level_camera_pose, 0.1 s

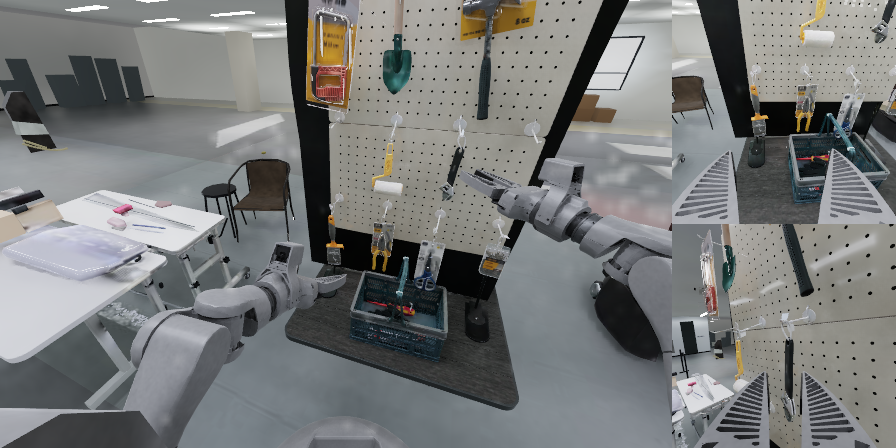R 336 227 639, -40 -5 92, 91 8 40, 42. L -42 445 532, 34 44 83, 93 -2 -37, 119. Base. Camera 821, 0 50 87, 100 0 0
R584557410460495592591508540042 L490611383534544583593498463119 B500500500

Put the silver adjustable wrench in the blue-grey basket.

R584552415456491589589507545044
